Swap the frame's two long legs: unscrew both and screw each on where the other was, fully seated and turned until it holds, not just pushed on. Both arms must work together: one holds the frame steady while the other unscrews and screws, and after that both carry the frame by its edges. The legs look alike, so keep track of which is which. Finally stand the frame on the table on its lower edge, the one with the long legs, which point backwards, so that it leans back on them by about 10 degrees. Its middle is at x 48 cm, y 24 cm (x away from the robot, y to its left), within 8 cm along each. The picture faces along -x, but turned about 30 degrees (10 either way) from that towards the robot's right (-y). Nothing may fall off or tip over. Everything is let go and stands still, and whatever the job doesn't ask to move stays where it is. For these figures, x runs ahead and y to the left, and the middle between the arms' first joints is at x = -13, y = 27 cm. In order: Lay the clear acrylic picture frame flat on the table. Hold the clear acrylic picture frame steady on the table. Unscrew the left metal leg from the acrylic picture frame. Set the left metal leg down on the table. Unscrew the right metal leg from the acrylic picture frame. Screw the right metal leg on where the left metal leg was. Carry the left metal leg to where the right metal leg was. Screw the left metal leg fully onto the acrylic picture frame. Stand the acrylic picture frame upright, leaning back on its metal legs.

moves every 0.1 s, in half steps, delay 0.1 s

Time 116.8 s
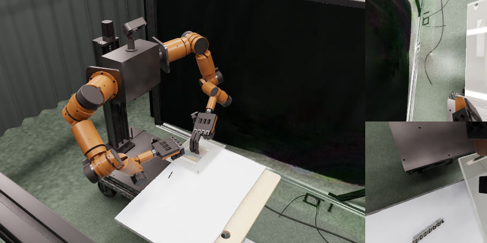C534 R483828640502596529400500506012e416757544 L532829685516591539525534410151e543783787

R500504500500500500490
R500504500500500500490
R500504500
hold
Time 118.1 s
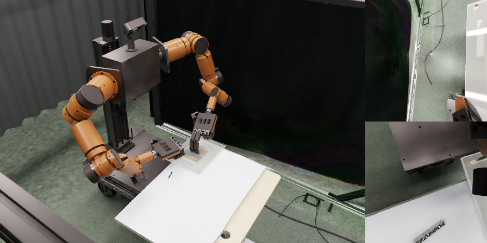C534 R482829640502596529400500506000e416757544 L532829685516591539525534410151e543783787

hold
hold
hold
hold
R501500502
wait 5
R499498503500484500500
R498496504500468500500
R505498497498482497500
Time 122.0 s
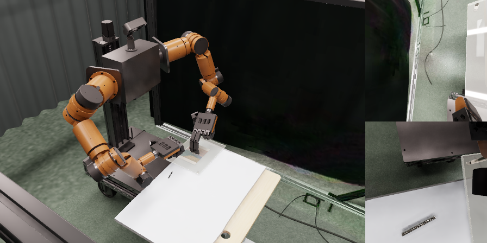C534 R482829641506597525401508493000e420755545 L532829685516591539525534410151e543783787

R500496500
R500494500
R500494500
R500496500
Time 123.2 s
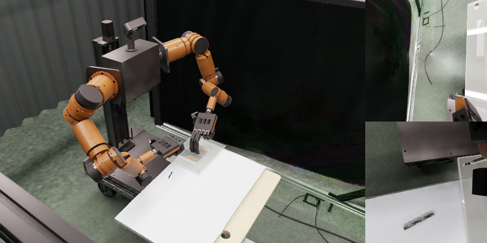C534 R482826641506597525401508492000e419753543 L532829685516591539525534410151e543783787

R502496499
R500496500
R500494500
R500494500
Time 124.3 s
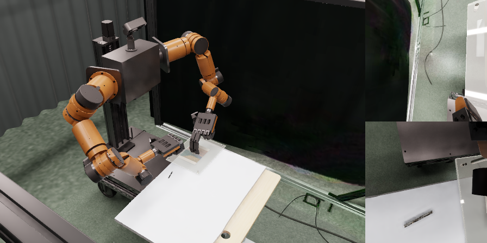C534 R483823640506597525401508493000e418753541 L532829685516591539525534410151e543783787

R533472478497506499500
R525492483
R523496484500502500500
R522498483
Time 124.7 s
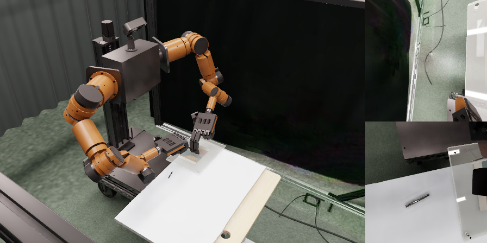C534 R489819636506597523400507497000e418749539 L532829685516591539525534410151e543783787

R522498485500504500500e492502496
R520498487e491504497
R520498487498502501500
R522498485
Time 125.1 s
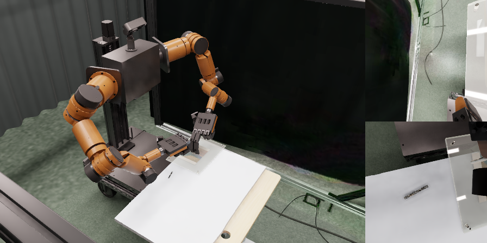C534 R494818632507597523400507499000e418749538 L532829685516591539525534410151e543783787

R522498485
R522500483499502498500
R522498483e494504499
R518498488e493504497
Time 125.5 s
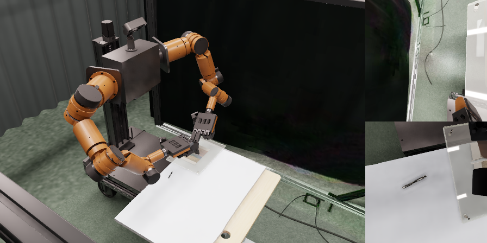C534 R499818629507597522400507500000e419747538 L532829685516591539525534410151e543783787

R520498487500502500500
R522500485498504501500
R523500484
R523498484
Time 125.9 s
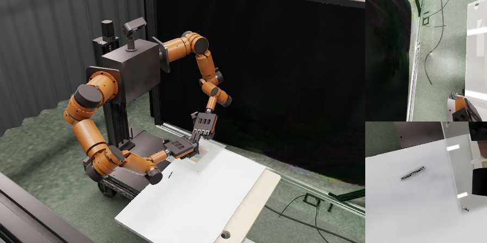C534 R503818626507597521400507502000e419747538 L532829685516591539525534410151e543783787

R522500485499502498500
R520500487e497506502
R520500487
R522500485498502501500
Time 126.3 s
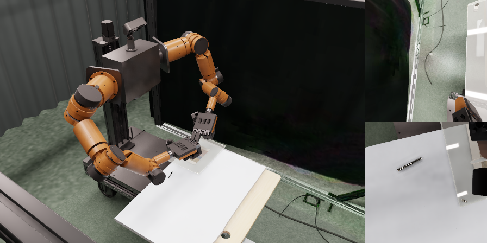C534 R508818622508597521400507502000e420747539 L532829685516591539525534410151e543783787

R522502485
R522500485499502498500
R523500484e498506504
R520500487
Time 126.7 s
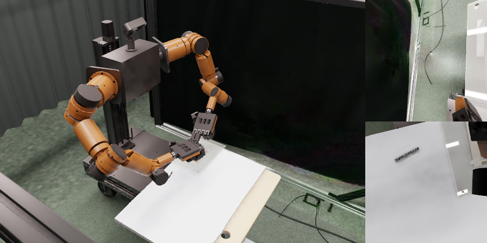C534 R513818619508598520400507504000e422746539 L532829685516591539525534410151e543783787

R520502487500502500500
R520504487498504501500
R520502487
R518502488
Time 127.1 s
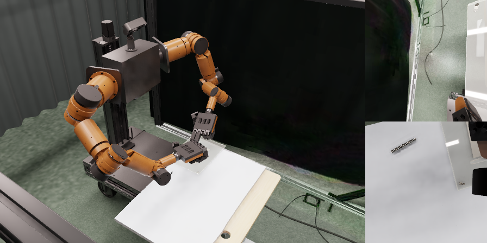C534 R518818616508598519400507506000e422747541 L532829685516591539525534410151e543783787

R517502489
R515502490497502499500e495510503
R515502490e492512503
R508500494
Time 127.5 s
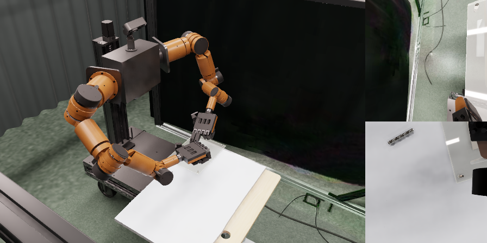C534 R521819613508598518400507506000e423747541 L532829685516591539525534410151e543783787

R507504496
R507508496
R507510496
R505510497
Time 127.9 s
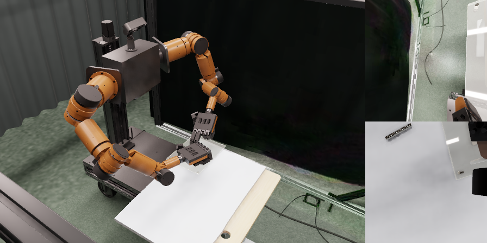C534 R522820612508598518400507507000e424748543 L532829685516591539525534410151e543783787

R505508497
R505506497
R503506498e494512506
R503506498e493512504
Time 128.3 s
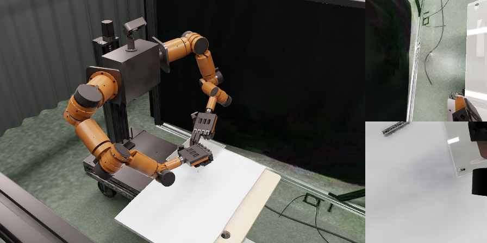C534 R524821611508598518400507507000e424749544 L532829685516591539525534410151e543783787

R503504498
R503504498
R502504499
R502504499
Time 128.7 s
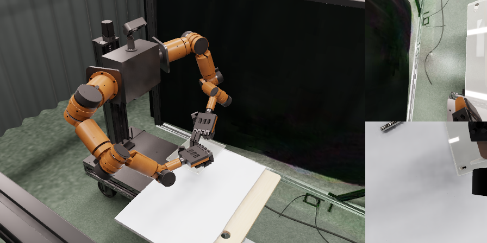C534 R524822611508598518400507507000e424750545 L532829685516591539525534410151e543783787

R502504499
R502504499
R502504499
R503504498
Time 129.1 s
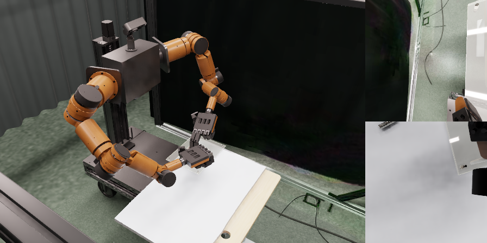C534 R525823610508598518400507507000e424751546 L532829685516591539525534410151e543783787

R503504498
R502504499e493510504
R502504499e493512504
R504504499
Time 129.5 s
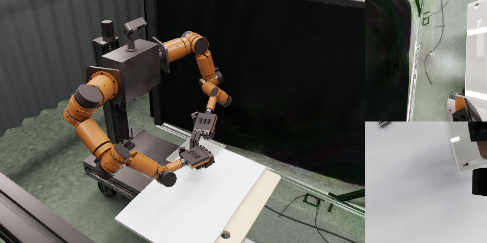C534 R525824610508598518400507506000e424752546 L532829685516591539525534410151e543783787

hold
hold
hold
hold
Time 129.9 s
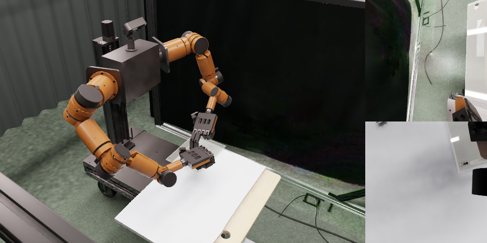C534 R526824610508598518400507507000e424752547 L532829685516591539525534410151e543783787

hold
R498502501
R498504501
R500504500
R499504503
R499504503
hold
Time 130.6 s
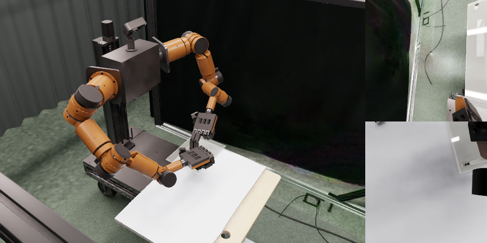C534 R526825610508598518400507507000e424753548 L532829685516591539525534410151e543783787

R500504500
R500504500
R498504501
hold
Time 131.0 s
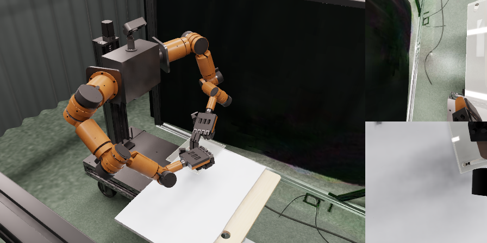C534 R526826610508598518400507507000e424753548 L532829685516591539525534410151e543783787

hold
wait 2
R502502499
R502504499
R501506502
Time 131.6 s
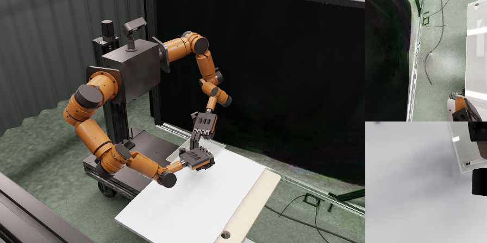C534 R526826610508598518400507507000e424754549 L532829685516591539525534410151e543783787

R500506500
hold
R500504500
R500504500
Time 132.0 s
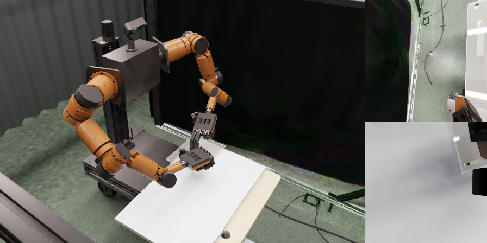C534 R526827610508598518400507507000e425754549 L532829685516591539525534410151e543783787

R500504500
R502504499
R502504499
R500504500
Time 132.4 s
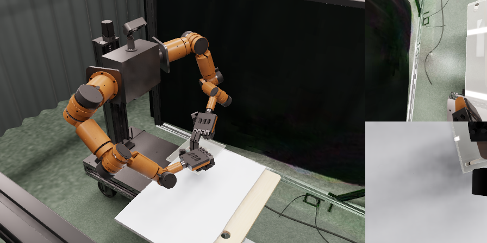C534 R526828610508598518400507507000e425754550 L532829685516591539525534410151e543783787

R500504500
R500504500
R500504500
R500504500
